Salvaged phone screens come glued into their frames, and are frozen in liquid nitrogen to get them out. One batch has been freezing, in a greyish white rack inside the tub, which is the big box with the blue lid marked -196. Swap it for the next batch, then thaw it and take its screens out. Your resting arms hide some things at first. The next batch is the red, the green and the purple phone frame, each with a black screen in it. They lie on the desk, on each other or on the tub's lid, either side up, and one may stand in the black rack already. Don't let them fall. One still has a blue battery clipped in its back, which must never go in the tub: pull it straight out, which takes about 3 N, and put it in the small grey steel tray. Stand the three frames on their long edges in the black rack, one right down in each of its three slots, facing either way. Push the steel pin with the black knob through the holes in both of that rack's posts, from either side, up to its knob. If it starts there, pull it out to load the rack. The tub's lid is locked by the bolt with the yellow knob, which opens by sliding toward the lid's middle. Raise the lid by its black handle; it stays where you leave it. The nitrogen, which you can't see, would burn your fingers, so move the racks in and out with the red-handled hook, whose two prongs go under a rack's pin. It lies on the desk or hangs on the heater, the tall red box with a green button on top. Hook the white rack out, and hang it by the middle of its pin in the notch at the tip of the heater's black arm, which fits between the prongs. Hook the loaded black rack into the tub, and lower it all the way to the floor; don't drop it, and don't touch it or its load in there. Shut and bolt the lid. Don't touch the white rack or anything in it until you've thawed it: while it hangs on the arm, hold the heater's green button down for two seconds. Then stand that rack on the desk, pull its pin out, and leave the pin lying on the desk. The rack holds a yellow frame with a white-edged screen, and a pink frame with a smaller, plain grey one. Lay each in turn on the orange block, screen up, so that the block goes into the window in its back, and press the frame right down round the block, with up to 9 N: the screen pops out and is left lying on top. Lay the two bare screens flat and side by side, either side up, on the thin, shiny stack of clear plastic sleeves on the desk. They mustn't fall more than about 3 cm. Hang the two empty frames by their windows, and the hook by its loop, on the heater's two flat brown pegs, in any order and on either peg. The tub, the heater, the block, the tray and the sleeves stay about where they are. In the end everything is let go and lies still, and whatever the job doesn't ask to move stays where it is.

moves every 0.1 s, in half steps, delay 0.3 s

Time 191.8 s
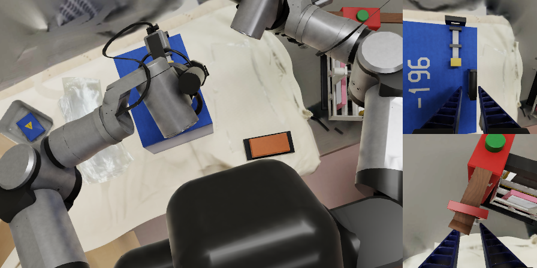C580 R565743360557579523538500407034e573664305 L490728323507590543591476534030e431678261

R496490500500506506500 L479496518488500498500e500470511
R496486505498512512500e500476504 L493498508e495478507
R493482506498518516500e500472504
R497478514503518516500
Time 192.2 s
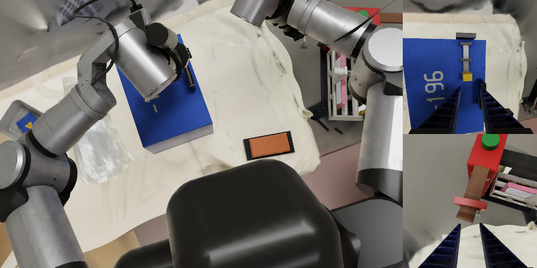C580 R562739360553583520531503405034e573661305 L482726329510594533592478534035e430672263

R498492506500510511500
R498492506499508508500
R494490504498510510500
R493488506500512511500
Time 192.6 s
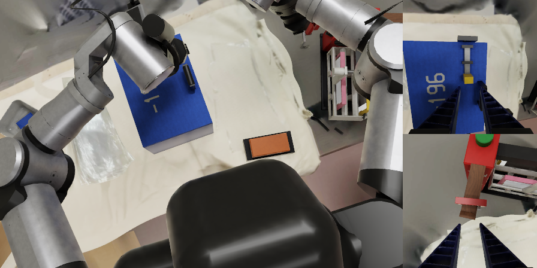C580 R561737361546588514521504402034e574658306 L481726330510594531591479535035e430670264

R496490505500512511500
R496490505500512511500 Le492490499
R499492504500506506500 Le492490499
R501496503
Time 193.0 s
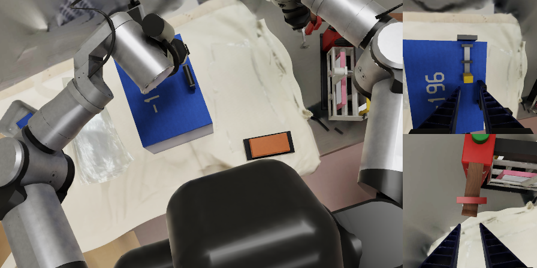C580 R560735362540591510514504401034e574657306 L481726329510595531591479535035e430670264

hold
hold
hold
R516500502 L502526505500502500500
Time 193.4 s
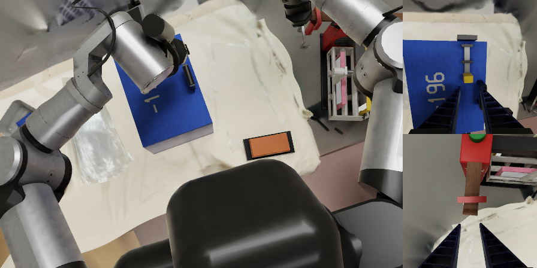C580 R560734362537592508510505401034e575656306 L481726329510595531591479534035e429669264

R532502501 L507552511500504500500
R539504498 L501556509
R536504494 L498544506
R529504496 L496522505502500501478
R522504498 L495508502502500501478
R520504497 L497500503502500501488
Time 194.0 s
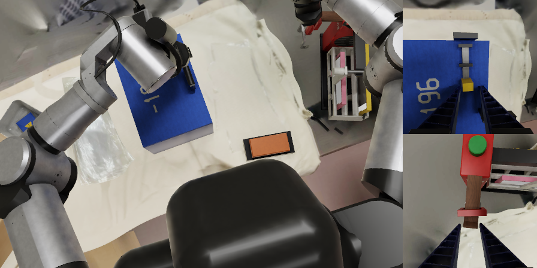C580 R566733363537593508510505401034e579655305 L483734331512595530592478533035e431672264

R522502498 L501500503502500501492
R522504498 L498500510502500501492
R522504498 L496500518502500501492
R523502496 L494500521
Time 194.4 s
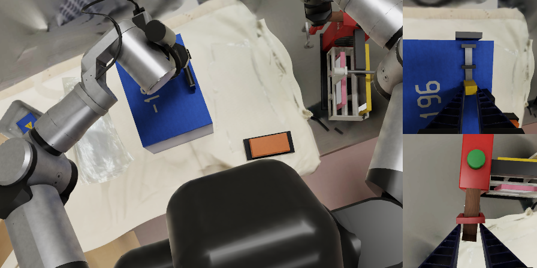C580 R571733362537593508510505401034e583655304 L482736331512595530592478533021e431673264

R522502498 L495500519
R522504498 L496500518
R523504496 L496500516
R512480496 L498500510
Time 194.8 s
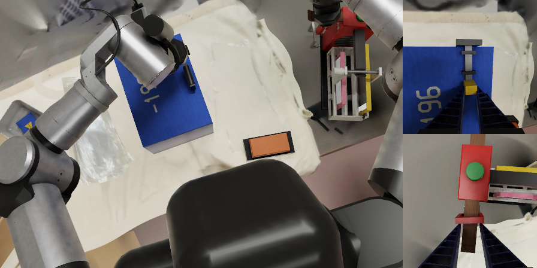C580 R575733362537593508510505401034e586654303 L481736333511595531592478533021e432672264

R499458497 L500500506
R513458500500494500500 L499500504
R534472500499492497500e522472493 L499500504
R548484497495492496484e522478491 L500500504
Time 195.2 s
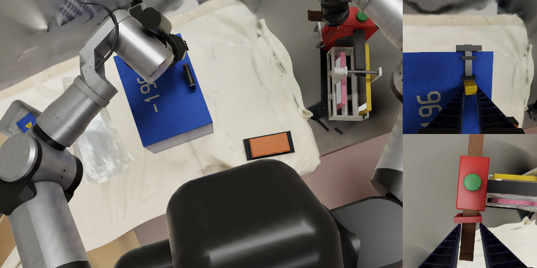C580 R579731362537593508509505401034e589653302 L481736335511595530592479533021e433672265

R545490500497490497484 L500500504
R539494499499494497491 L499500504
R522500498 L499500504
R516500497499498497489 L500500504
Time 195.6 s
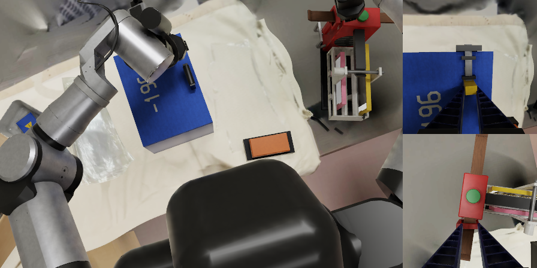C580 R585725362538592509516503401023e592649301 L481736335511595530592479533021e433672265

R520500497497496497489 L500500504
R522500498497496497495 L499500504
R520500499 L499500504
R518500498 L500500504
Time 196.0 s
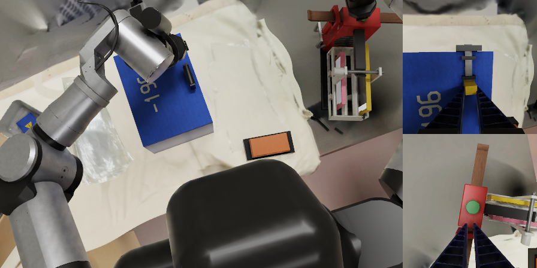C580 R590724362539592509519502402009e595648300 L481736335511595530592479533021e433672265

R516500497498498499500 L500500504
R516500497 L499500504
R515500499498498499500 L499500504
R510502497 L500500504
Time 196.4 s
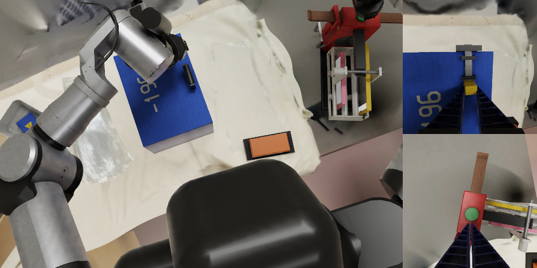C580 R593724362539592509520501402005e596647299 L481736335511595530592479533021e433672265

R505502498 L500500504
R501504498 L499500504
R501504498 L499500504
L500500504
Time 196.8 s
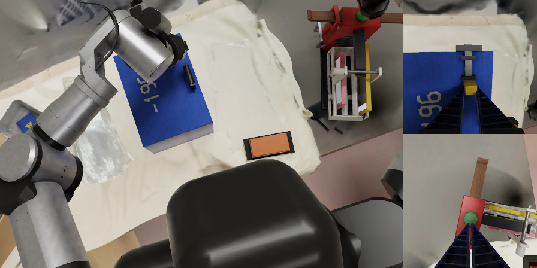C580 R596723362539592509522500402005e597647299 L481736335511595530592479533021e433672265

L500500504
L499500504
L499500504
L500500504
L500500504
L499500504
L499500504
L500500504
L500500504
R504518501 L499500504502500501516
R508538501 L499500504502500501516
R509536499 L499500504502500501511
R504522500
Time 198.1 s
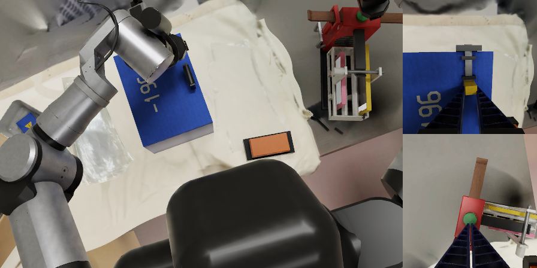C580 R596724362539592509522500402005e597647299 L481736336511595530592478533023e433672265

R501514503 L492472493501502498500
R502512501 L489444483
R503510499 L492448486501502496500
R501506498 L489476466502506490500
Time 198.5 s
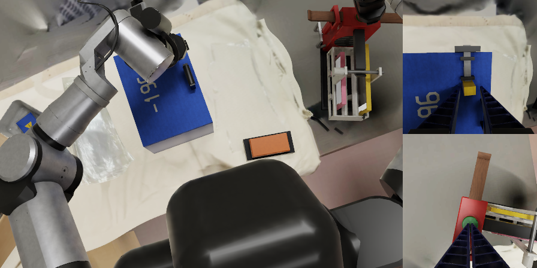C580 R597730362539592508522500402005e596650299 L481735335512594531592478533036e432672265

L474496443500506483500
L470502438500508483500
L474500437500508483500
L473498435501508481500
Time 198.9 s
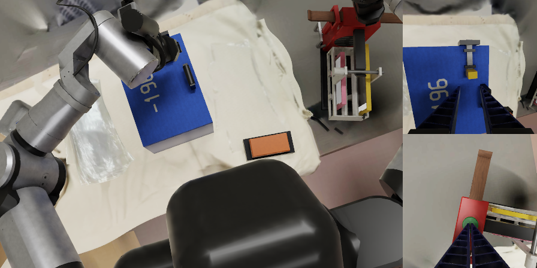C580 R597731362539592509521500402005e596650299 L478727330518593531591472531036e424670261

L472500436501508481500
L472500438500506483500e453526425
L470502436501506481500e458524423
L470502436501508481500
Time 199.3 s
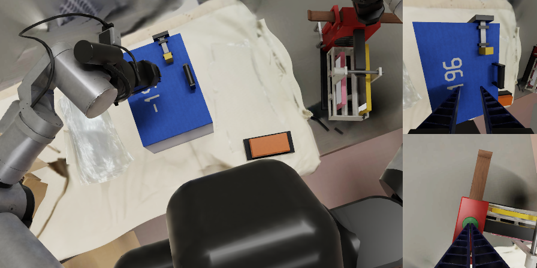C580 R597731362539592509522500402005e596650299 L472727317532590530588460525036e411674247

L470504438500508483500
L470506438500506483500
L471508440500504483500
L472510438500506483500
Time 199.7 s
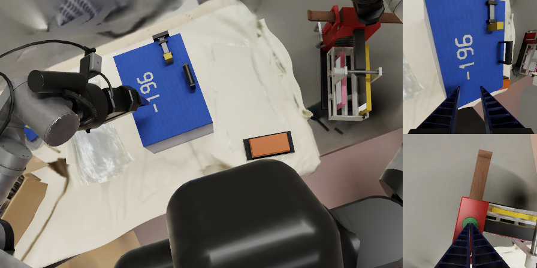C580 R597731362539592509522500402005e596650299 L466727304546585528583449520036e401677231

L469512435500506483500
L467512439498506482500
L469514439498506482500
L467516439500504483500
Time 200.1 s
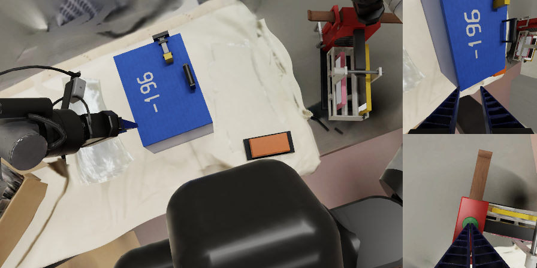C580 R597731362539592509522500402005e596650299 L460728291558578525577438516036e396677216

L469516439500504483500
L467518439498504482500e511514448
L466520436498506482500e513516454
L468520441498506482500
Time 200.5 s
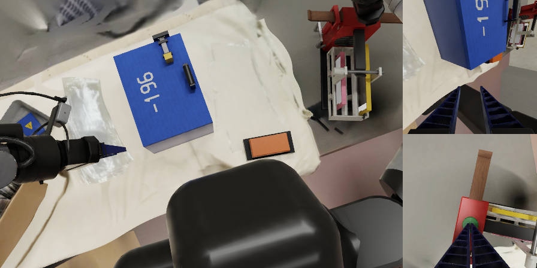C580 R597731362539592509522500402005e596650299 L454730278569569522568428511036e395678202

L468520441498504482500
L471520440498504482500
L472520443497504484500
L483512466500502489500
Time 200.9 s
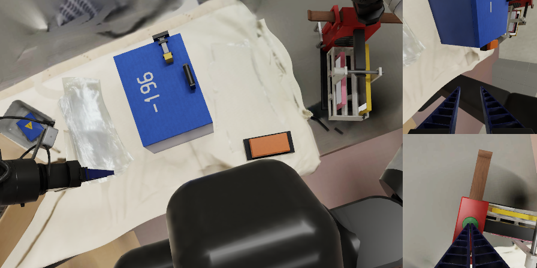C580 R597731362539592509522500402005e596650299 L448734266578559518559420508036e397680193

L484510473499502491500
L485508471499504491500
L487510472498502493500
L490508475500502494500
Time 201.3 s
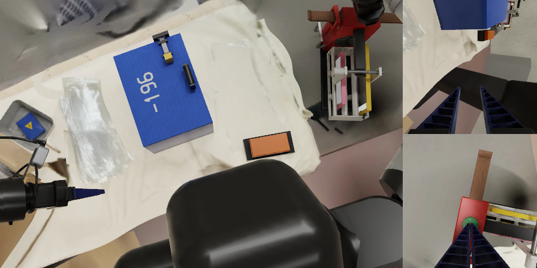C580 R597731362539592509522500402005e596650299 L444737256585551515551414507036e399682189

L492506480500502494500
L493504485
L495504485500502496500
L495504485
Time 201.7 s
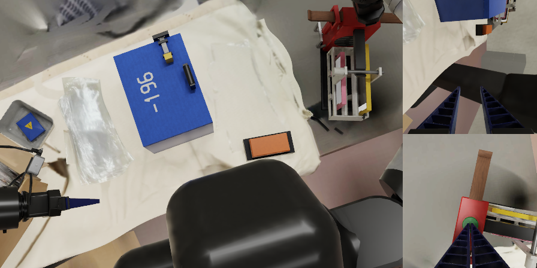C580 R597731362539592509522500402005e596650299 L441738251587547513547412505036e400683188

L496504488500502496500
L496504488e492490504
L498504493e492486504
L498502495
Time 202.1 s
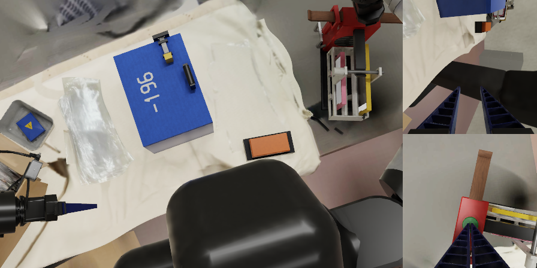C580 R597731362539592509522500402005e596650299 L440739249589545512544411505036e400683188

hold
hold
hold
hold
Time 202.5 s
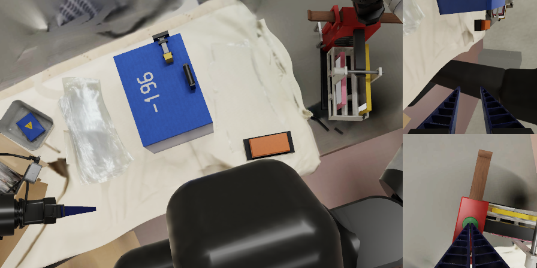C580 R597731362539592509522500402005e596650299 L439739247589544512543410505036e399682188

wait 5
R497466497503498499500
R495434496503496497500
R493428495514488492505
R493444491521482489505
R496458482523476485510
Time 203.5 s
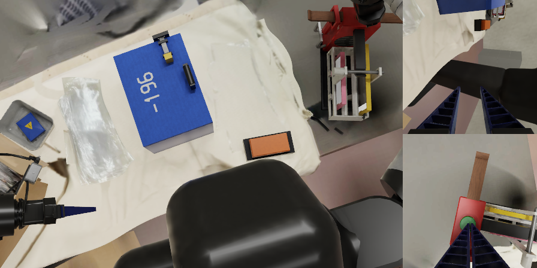C580 R597728361541591509522499403005e598649298 L439739247589544512543410505036e399681188

R497466480523474485507
R496476475523472485510
R497482473523474485507
R496492471523474485509
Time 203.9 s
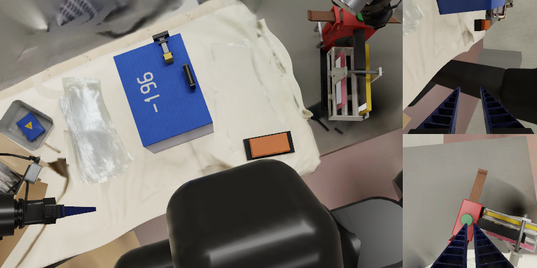C580 R597718358547584527535511407014e606642292 L439739247589544512543410505036e399681188

R496498471523474485506
R496506464523476485510
R496508464523476485507
R499514461521476484509
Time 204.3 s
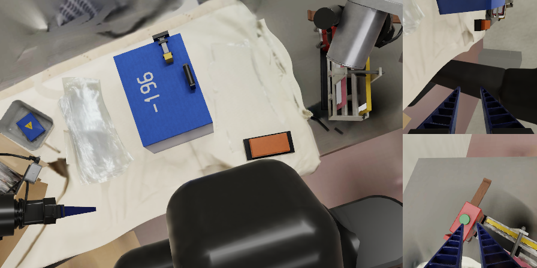C580 R597715353549572550553521418025e614638284 L439739247589544512543410505036e399681188

R501516462521476482506
R500520460519476484510
R498524459518476485507
R501526458516476485510
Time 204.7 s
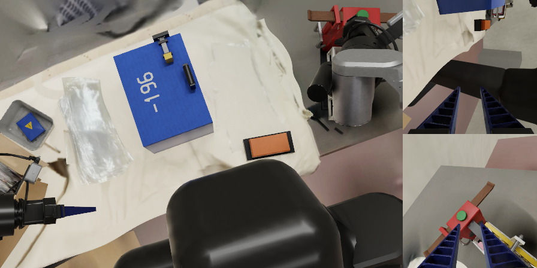C580 R596716347546555570569528433037e618640280 L439739247589544512543410505036e399681188

R502528454513478483507
R503528452509478486512
R502530449505476487509
R504534444494476487516
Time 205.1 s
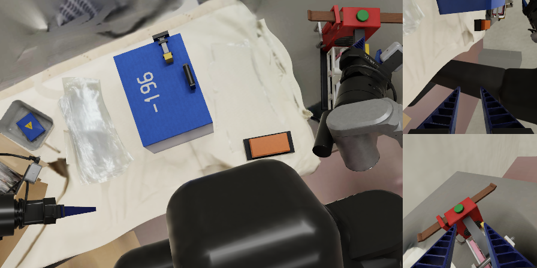C580 R596720339537539584583527451049e620646278 L439739247589544512543410505036e399681188

R505540440486476486512e526498458
R504522465490486492506e521496465
R506530472488486493512
R498542470482478491512
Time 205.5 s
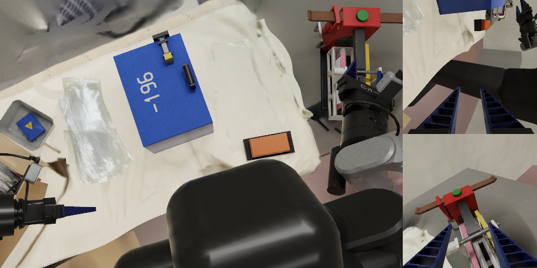C580 R595727328524536590593519468067e622651275 L439739247589544512543410505036e399681188

R507534475486486491507
R504530484490486492512
R500540483488482493511
R506540483488484493506
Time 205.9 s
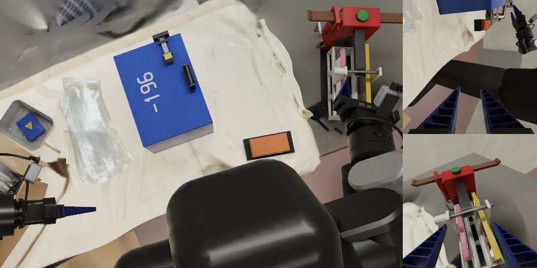C580 R595735320515545588597511478081e625650270 L439739247589544512543410505036e399681188

R506518496494492493500e507496486
R505514498496494494512e507498486
R501518496495492496512
R503518497495490496507
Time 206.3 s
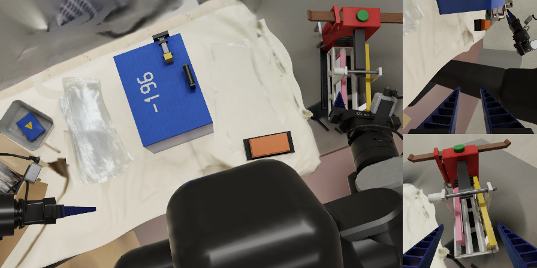C580 R595743316508552585599506488091e626649268 L439739247589544512543410505036e399681188

R503512499497492497500
R504510500497496497500
R502510501497496497500
R500510500497494497500
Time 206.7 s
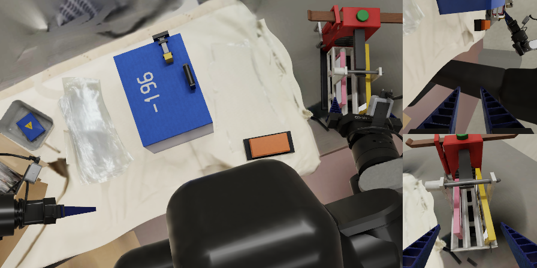C580 R595747314504556583600503493103e627650267 L439739247589544512543410505036e399681188

R499510502496494499500
R499508504
R502500507
R500496506
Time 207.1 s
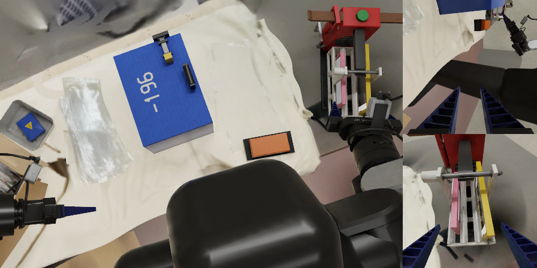C580 R595750313503559581600501496103e627650267 L439739247589544512543410505036e399681188

R501496509
R501496509
R501494509
R499494508
R499496508
R499496508
R499494508
R500494506
R500496506
R499496508
R499496508
R499496508e511500476
R502496507e520504452
R504494506e523506438
R504494508e520510435
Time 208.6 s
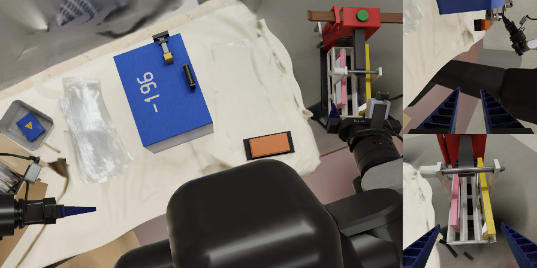C580 R595751313502559580600501497103e627650265 L439739247589544512543410505036e399681188

R504494508e517512432
R504496506e512514432
R504494508e508518433
R504494508e503520433
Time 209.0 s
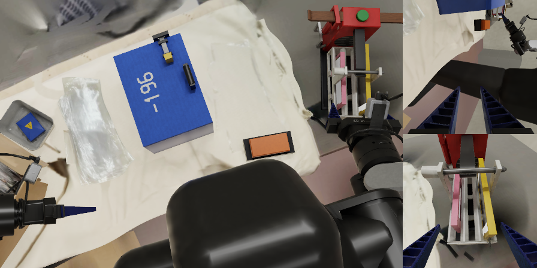C580 R595751312502559580600501498103e631652253 L439739247589544512543410505036e399681188

R504494508e501522434
R502496507e496524435
R502494507e491526437
R502494507e489528438
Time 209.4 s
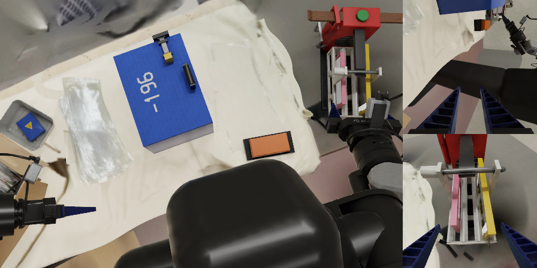C580 R595751312502559580600500497103e633656239 L439739247589544512543410505036e399681188

R502494507e484530439
R502494507e481532442
R502494507e478532445
R502496507e473534447
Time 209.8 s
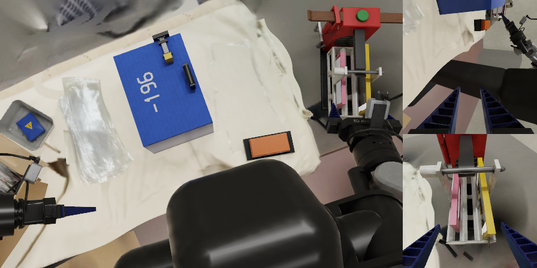C580 R595751312502559580600500497103e631662225 L439739247589544512543410505036e399681188

R502494507e470536448
R502494507e467536451
R502494507e464538454
R502494507e460538458
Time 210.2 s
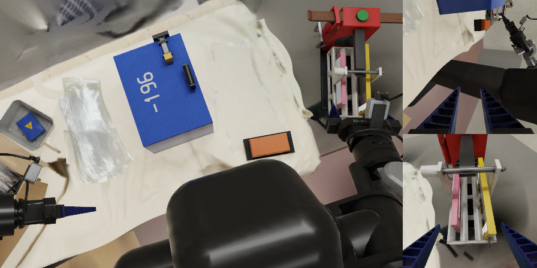C580 R595751312502559580600500497103e626669213 L439739247589544512543410505036e399681188

R502494507
R503494510
R501494509
R500496506
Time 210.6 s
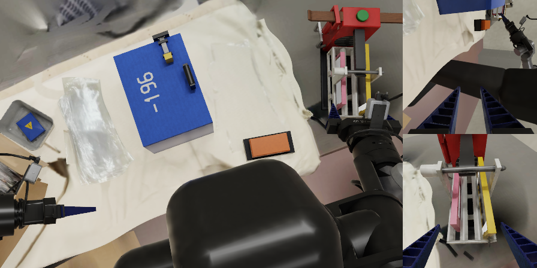C580 R595751312502560580600501497103e619676204 L439739247589544512543410505036e399681188

R500496506
R500496506
R500496506
R500496506
R500496506
R500496506
R500498504
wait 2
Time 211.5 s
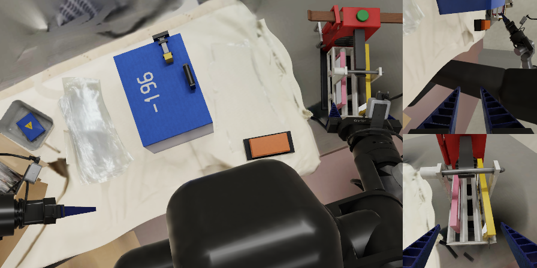C580 R595751313502559581600501497103e618677204 L439739247589544512543410505036e399681188

hold
R501514520
R503526533
R502528530
R502522524
R501518522
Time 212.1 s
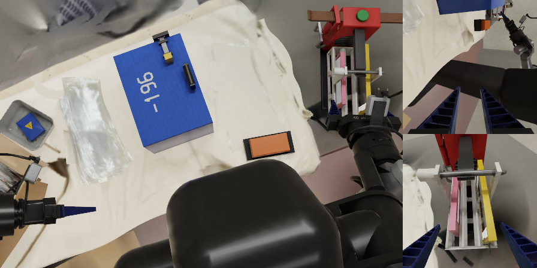C580 R596752316502559581600501497103e618678206 L439739247589544512543410505036e399681188

R500514517
R499510508
R500508506
R501508509
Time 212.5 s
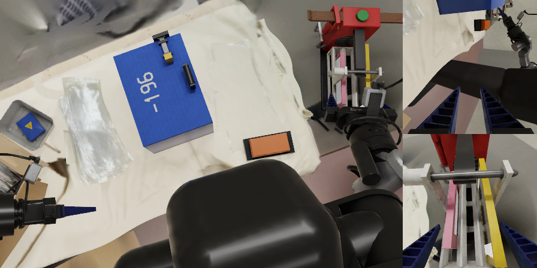C580 R596757321502558581600501497103e618683211 L439739247589544512543410505036e399681188

R500510511
R500510511
R500510511
R502506507499500497460
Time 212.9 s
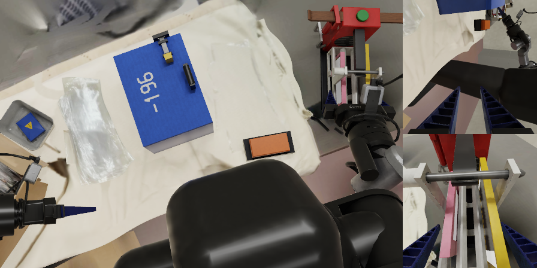C580 R596758323502558581600501497103e618684213 L439739247589544512543410505036e399681188

R502504501499500497460
R501502498500500500460
R499502497500500500460
R499502497500500500460
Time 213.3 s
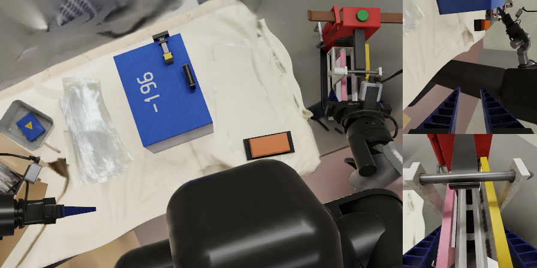C580 R596759325502559581600500497089e618686215 L439739247589544512543410505036e399681188

R501502498499500502460
hold
hold
hold
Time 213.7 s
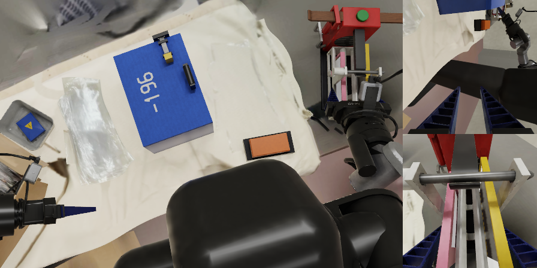C580 R596759325502558581600500497088e618686215 L439739247589544512543410505036e399681188

hold
Re482516485
Re462532469
Re450540467
Re447540470
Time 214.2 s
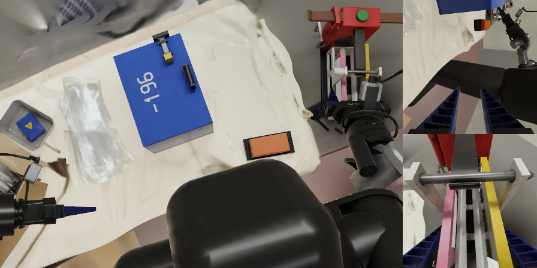C580 R596759325502559581600500498088e617687214 L439739247589544512543410505036e399681188

Re444540473
Re442538478
Re440536482
Re438536488
